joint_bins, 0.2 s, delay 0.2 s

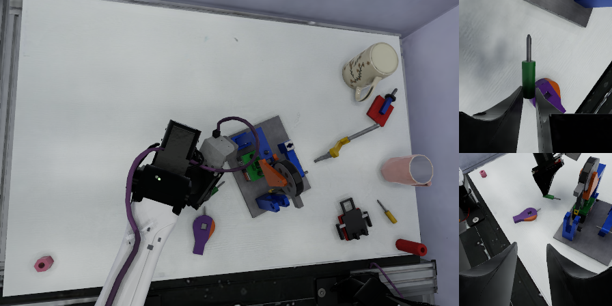R joints 36 25 59 -47 -22 3, 94 -156 321, 50 84 -21, 83 -54 -14, 31. L joints -20 101 70 -44 38 16, 279 105 76, -2 -64 -76, -64 -58 50, 13. Camera 297 199 700, 12 -23 -97, -2 -97 23

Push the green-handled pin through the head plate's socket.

128 128 128 128 128 128 98 125 131 131 132 129 125 0
